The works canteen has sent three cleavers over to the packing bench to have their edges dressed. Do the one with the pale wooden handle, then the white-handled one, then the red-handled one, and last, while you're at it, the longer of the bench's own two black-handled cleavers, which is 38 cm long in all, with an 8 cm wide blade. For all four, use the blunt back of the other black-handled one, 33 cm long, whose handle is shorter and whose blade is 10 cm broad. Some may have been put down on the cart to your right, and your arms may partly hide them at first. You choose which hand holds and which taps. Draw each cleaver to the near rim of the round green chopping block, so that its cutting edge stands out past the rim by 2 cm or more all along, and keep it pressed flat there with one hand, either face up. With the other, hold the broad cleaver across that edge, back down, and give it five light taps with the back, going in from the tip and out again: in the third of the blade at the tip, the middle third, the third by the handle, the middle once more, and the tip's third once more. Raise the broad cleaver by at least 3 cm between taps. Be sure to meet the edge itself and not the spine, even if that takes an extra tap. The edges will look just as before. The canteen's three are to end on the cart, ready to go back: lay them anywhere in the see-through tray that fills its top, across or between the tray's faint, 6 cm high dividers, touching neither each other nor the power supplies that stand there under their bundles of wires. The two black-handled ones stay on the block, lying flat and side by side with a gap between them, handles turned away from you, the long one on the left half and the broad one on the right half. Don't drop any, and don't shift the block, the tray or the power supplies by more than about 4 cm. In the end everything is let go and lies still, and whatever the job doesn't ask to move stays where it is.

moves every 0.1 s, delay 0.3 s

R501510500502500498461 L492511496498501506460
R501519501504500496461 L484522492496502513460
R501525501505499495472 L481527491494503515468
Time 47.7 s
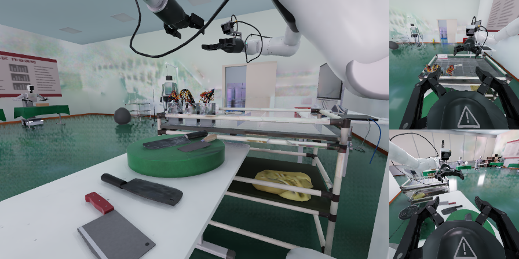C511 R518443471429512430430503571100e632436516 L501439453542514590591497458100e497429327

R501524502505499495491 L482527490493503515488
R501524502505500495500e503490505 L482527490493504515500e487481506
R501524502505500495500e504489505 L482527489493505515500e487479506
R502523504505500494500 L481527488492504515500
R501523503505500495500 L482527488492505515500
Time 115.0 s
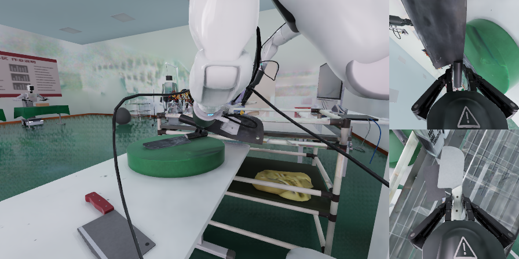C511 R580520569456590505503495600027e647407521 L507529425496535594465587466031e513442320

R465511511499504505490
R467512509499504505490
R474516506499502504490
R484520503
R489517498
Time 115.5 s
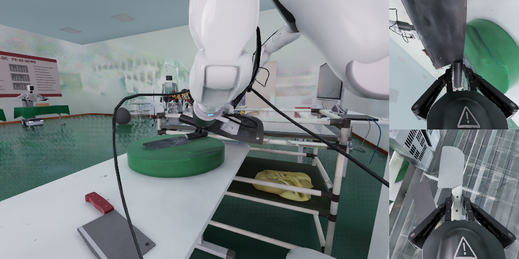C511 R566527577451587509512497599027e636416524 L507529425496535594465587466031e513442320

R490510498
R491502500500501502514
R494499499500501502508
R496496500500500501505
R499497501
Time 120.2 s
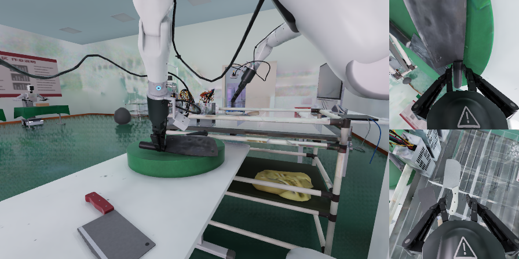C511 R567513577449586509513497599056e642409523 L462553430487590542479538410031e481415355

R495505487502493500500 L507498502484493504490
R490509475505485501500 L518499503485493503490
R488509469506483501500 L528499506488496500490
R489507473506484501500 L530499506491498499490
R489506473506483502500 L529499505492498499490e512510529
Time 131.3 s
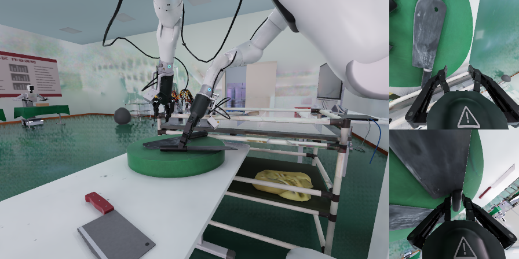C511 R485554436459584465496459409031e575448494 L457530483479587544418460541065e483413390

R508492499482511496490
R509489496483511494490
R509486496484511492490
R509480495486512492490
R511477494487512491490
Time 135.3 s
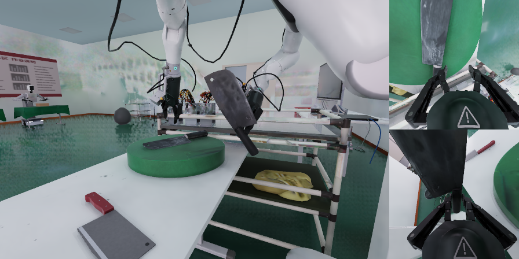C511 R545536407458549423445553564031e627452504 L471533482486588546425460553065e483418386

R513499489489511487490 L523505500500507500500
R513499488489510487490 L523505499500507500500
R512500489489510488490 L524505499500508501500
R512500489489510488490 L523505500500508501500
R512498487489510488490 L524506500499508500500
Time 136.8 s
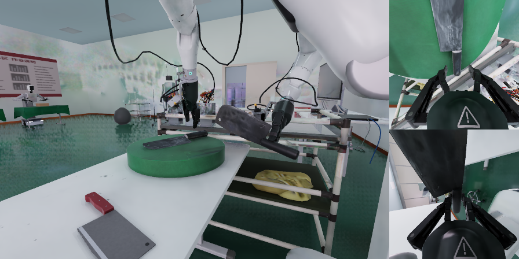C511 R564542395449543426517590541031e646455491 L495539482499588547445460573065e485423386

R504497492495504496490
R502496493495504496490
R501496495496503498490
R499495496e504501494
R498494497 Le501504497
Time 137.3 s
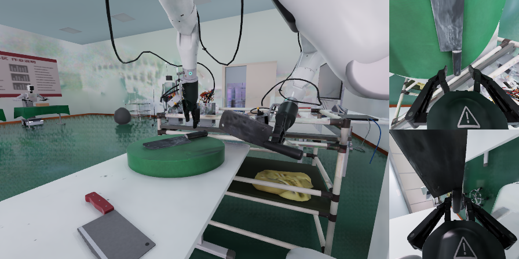C511 R567542393447543427527590533031e648456488 L495539482499588547445460573065e485424386

R498493496 Le501504497
R498494496
R498494496
R498495497
R498497499
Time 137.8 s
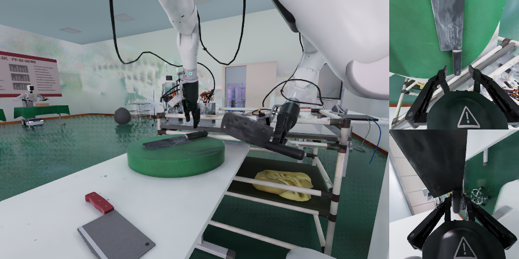C511 R567542393446542427528591532031e649456487 L496539482499588547445460573065e485424386

hold
hold
hold
hold
L499513506
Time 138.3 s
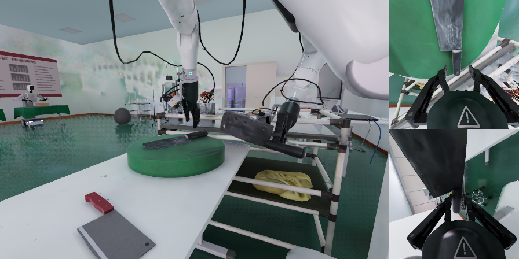C511 R566541392446541426527591531031e649456487 L495539482499588547445460573065e486426387

L498526512501500500500
L502530514
L502528513
L501519512501500499480
L503513508501500499480
L502509505500500500486
L502507504
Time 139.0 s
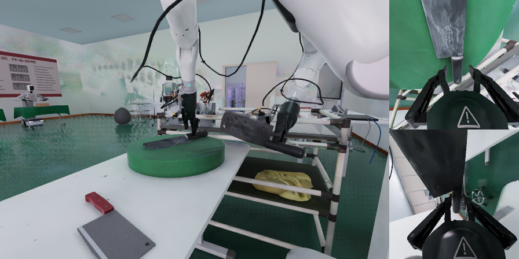C511 R566541392446541426527591531031e649456487 L493551488499588548445459573059e491432391

L503503504
L503502503
L502501502501500499460
L502500501501500499460e502505498
L501500501500499500462
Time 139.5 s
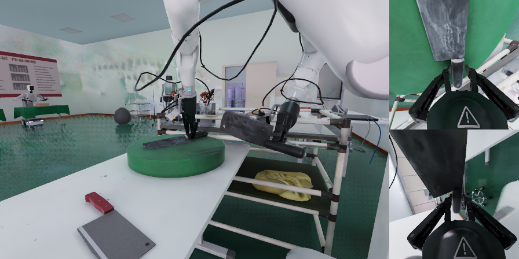C511 R566541392446541426527591531031e649456487 L493554489498588548445459573045e493434393

L501500501500500500462
L501500501500501500462
L501498500
L501497500
L501492501
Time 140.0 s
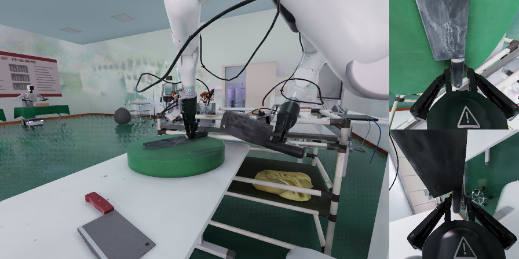C511 R566541392446541426527591531031e649456487 L493555489499588548445459573038e493435393

L500487502
L498480506
L497476508
L497474508
L498474507
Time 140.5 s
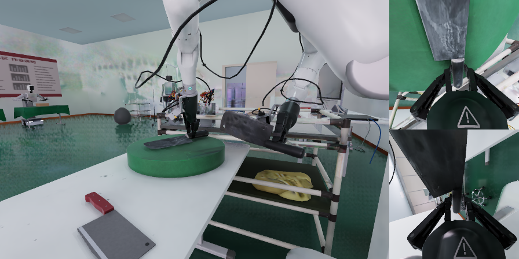C511 R566541392446541426527591531031e649456487 L494552487499589547444461573038e492433392

L498482508
L498490508
L498494506
L498494507
L499493507
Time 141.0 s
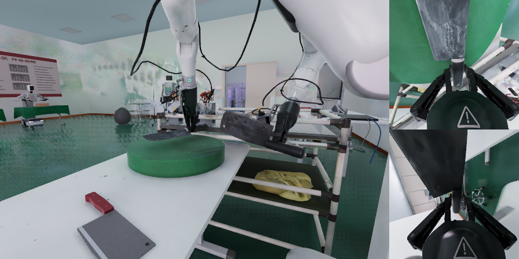C511 R566541392446541426527591531031e649456487 L494545488499588547445461573038e489429391

L499493507
L499495506
L499497504
L500498502
L500499502
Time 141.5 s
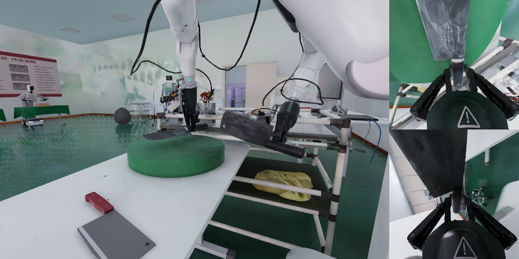C511 R566541392446541426527591531031e649456487 L494544489499588548445460573038e489428391

hold
hold
hold
hold
L492500489497495499490
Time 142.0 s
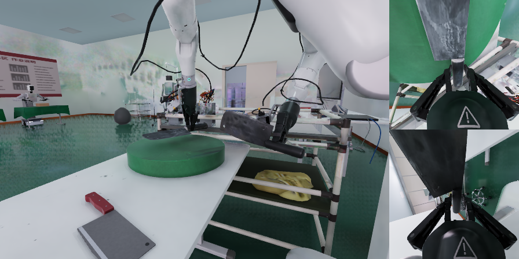C511 R566541392446541426527591531031e649456487 L493544489499588548445459573038e489428391

L484500477495490498490
L478501469494489499490
L476502467493488500490
L477502469494488499490
L478501471495489499490
L477502468496488499490
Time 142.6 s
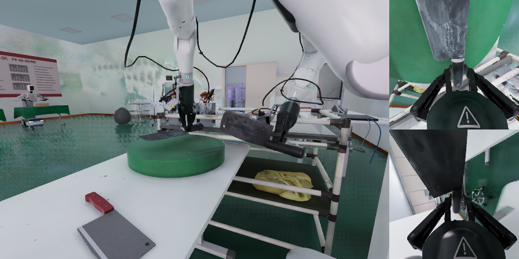C511 R566541392446541426527591531031e649456487 L487544479494591540432467565038e487426388

L478503468496488499490
L478504468497489498490
L479504468497489498490
L479504467498488498490
L480505466499488498490
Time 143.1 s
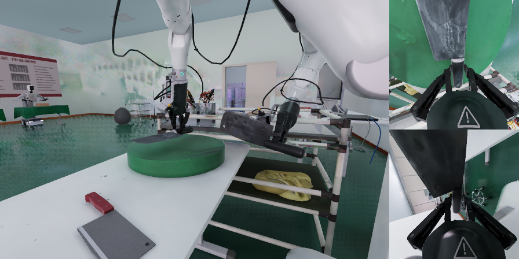C511 R566541392446541426527591531031e649456487 L477544465489594533419472552038e484424382

L479505466499488498490
L478505466499488498490
L480504468501488498490
L480504468501488498490
L479504467501487498490
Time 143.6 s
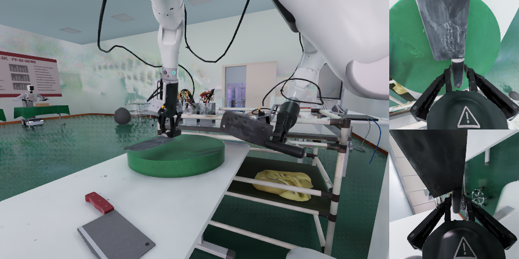C511 R566541392446541426527591531031e649456487 L466545450486594530409476533038e483424371

L478503469502487499490e503504471
L478504468502487499490
L478504468502487499490
L477503469503486499490
L476503469503486499490
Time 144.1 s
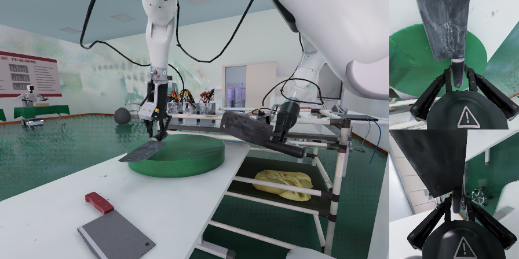C511 R566541392446541426527591531031e649456487 L456546436482594531403478511038e483424358

L476503469502485500490
L476504469502484501490
L478505470501484501490
L478506470501483501490
L479508471499483503490
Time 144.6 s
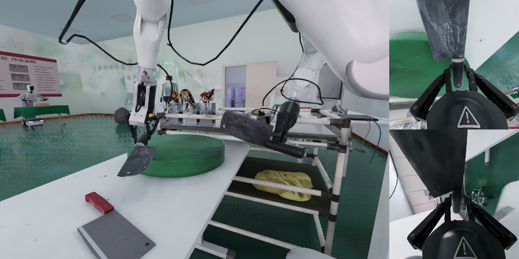C511 R566541392446541426527591531031e649456487 L444547422474592530404479483038e485425347

L481511471497482503490
L488515475495483503490
L491517477494484503490
L495520477493485504490
L497522476492484504490
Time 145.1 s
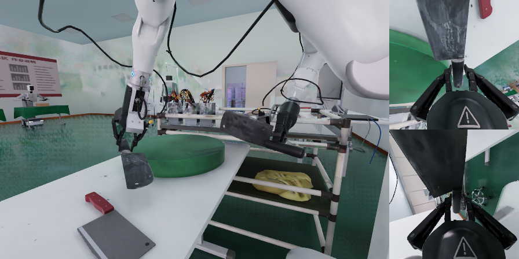C511 R566541392446541426527591531031e649456487 L435551409462591519416475451038e488430346

L500525479491485504490
L500526482491486504490
L501527488494493502490
L501527491497499501490
L500521491
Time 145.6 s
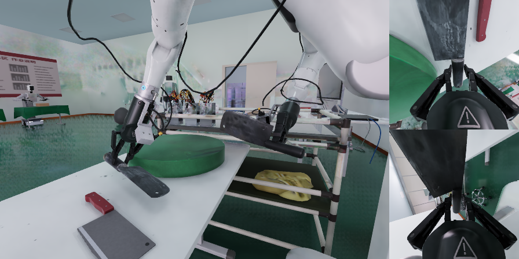C511 R566541392446541426527591531031e649456487 L433562401454589496435464433038e492440359

L500514491
L499507494498500500514
L499502494498500500507
L499500492498499500505
L501502491
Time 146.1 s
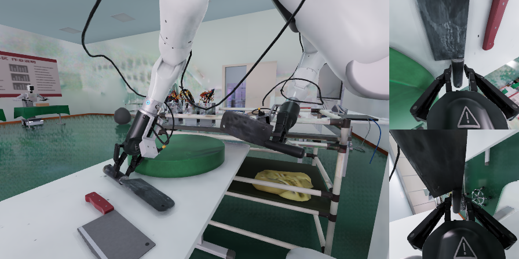C511 R566541392446541426527591531031e649456487 L434571400454589495436463433039e496446366

L502503491
L503502492
L507489493
L512477495
L509472490499500499512
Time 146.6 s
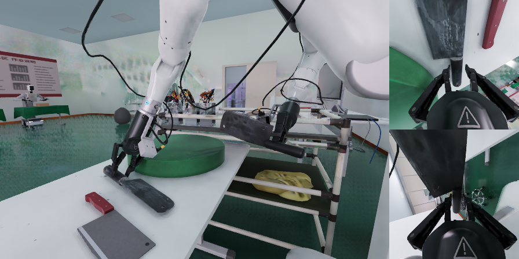C511 R566541392446541426527591531031e649456487 L433571400454589494436462433045e495445366

L507473483500499497512
L506477473499497495509
L506479471499497494500
L504489469498496493500
L500498466497494493500
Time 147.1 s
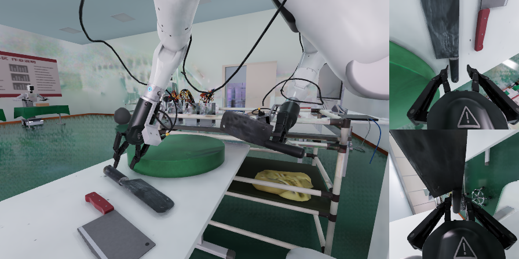C511 R566541392446541426527591531031e649456487 L439559394458591492435465433056e492440358

L499504467497493492500
L499506468497492492500
L500501471498492493500
L502496476499495494500
L502495480499496495500
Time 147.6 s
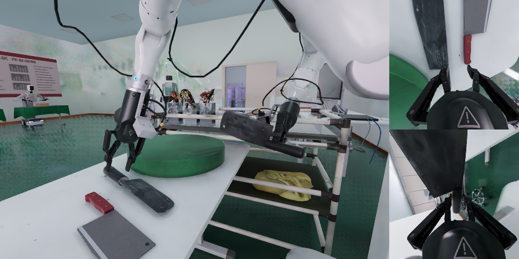C511 R566541392446541426527591531031e649456487 L440558378473595484437470428057e488433353

L501497487499497497500
L501499491500498498500
L501499490500498498500
L500499487499497498500
L500499491
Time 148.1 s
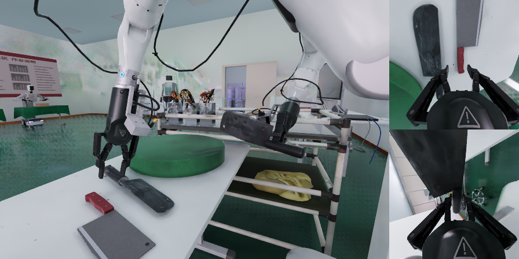C511 R566541392446541426527591531031e649456487 L442557370481597482438474426057e487430352

L501499493499498498500
L501499492
L500499493
L501500494500499499500
L501500496
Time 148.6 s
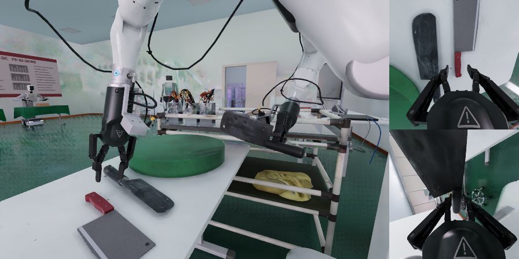C511 R566541392446541426527591531031e649456487 L442556364485597480440475424057e487429351

hold
hold
hold
hold
L499514498500500499500
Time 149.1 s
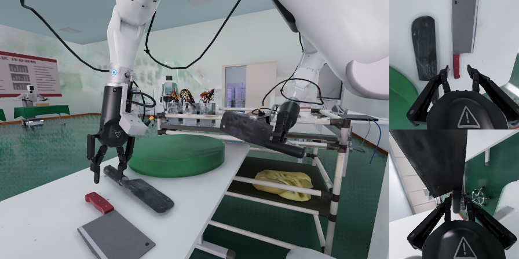C511 R566541392446541426527591531031e649456487 L442556363486597479440475424057e487430352

L498528496501501498500
L499534496
L499533496
L499527498501499500478
L500521499500499500478
L500514499500500500485
L501510502
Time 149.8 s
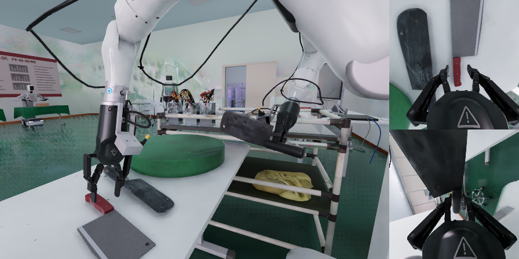C511 R566541392446541426527591531031e649456487 L441570360487597481439477424051e489436359

L501505500
L501503500
L501502500500500500464
L501501500500500500464
L501501500500500500472
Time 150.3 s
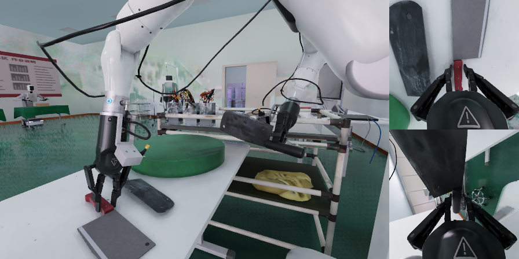C511 R566541392446541426527591531031e649456487 L440574360487597481439477424036e490439364

L501501500500500500472
L501501499500500500472
L501500499
L501498500
L501493500
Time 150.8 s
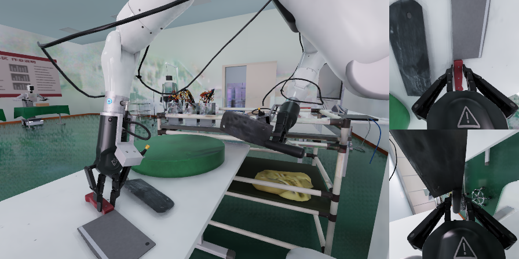C511 R566541392446541426527591531031e649456487 L440574360487597481439477424029e490438363

L500489498
L497483495
L496479496
L495478498
L496478496
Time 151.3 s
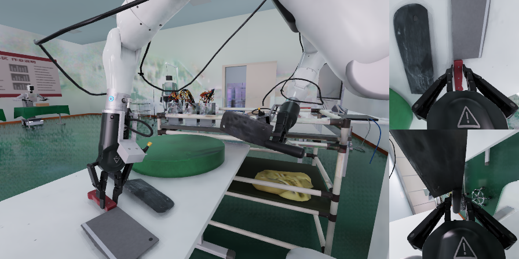C511 R566541392446541426527591531031e649456487 L442571361488597481439478424029e489437359

L496485496
L496493497
L497497498
L497498498
L497498498
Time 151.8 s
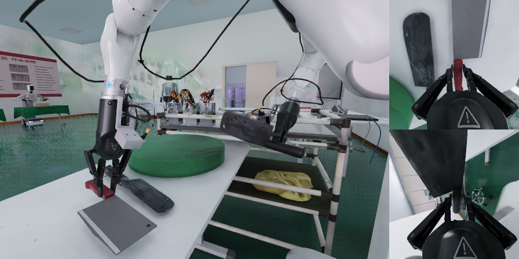C511 R566541392446541426527591531031e649456487 L441564360488597481439477424029e488433354

L497498498
L497498499
L498499499
hold
hold
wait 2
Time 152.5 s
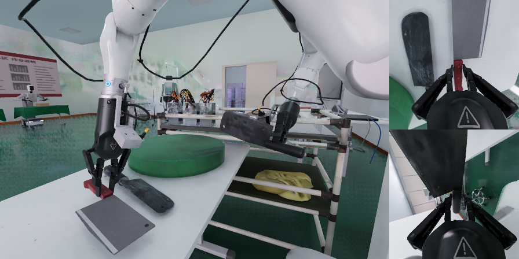C511 R566541392446541426527591531031e649456487 L440564360487597481439477424029e487432355

L510496510500492500490
L519493520501485500490
L524492528501485499490
L522492526501484499490
L522492526501484499490
L523493527501484500490
L524493527501484500490
L524493526501484499490
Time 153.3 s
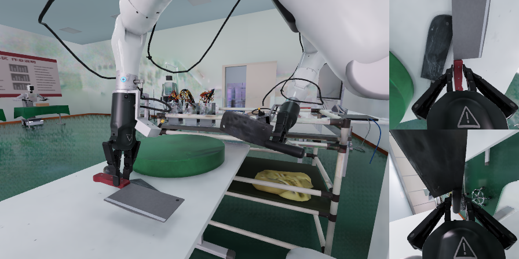C511 R566541392446541426527591531031e649456487 L451559371494597478466478409029e487432359

L523492526501484499490
L524492527501484499490
L525492526501484499490
L525491526501484499490
L525491526501484499490
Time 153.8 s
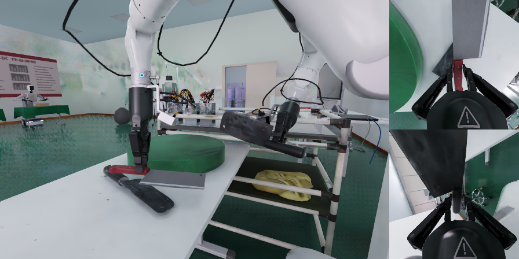C511 R566541392446541426527591531031e649456487 L462556383501598478497479402029e486432366

L525491526501484499490e496492512
L526491526501484499490e495490511
L524491526501484499490
L525493527501484500490
L525494527501484500490
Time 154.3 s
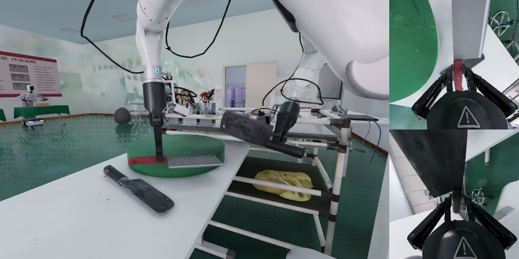C511 R566541392446541426527591531031e649456487 L474551396508598481529479406029e486431372

L526497527501485500490e499495513
L524498524500486500490e499493513
L516498517501492500490
L512504515501494500490
L512508512500492500490
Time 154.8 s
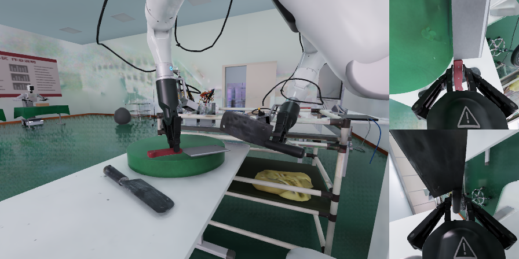C511 R566541392446541426527591531031e649456487 L485549408512598484556480420029e486430377

L512508512500494500490e501498510
L507509507e499496507
L503509503
L502509502
L504509502
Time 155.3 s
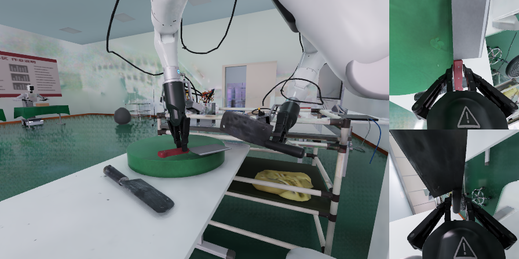C511 R566541392446541426527591531031e649456487 L489552413512598485564481426029e487430381

L504508502
L504505502
L504505502
L503507501e500498503
L503506501e499498503
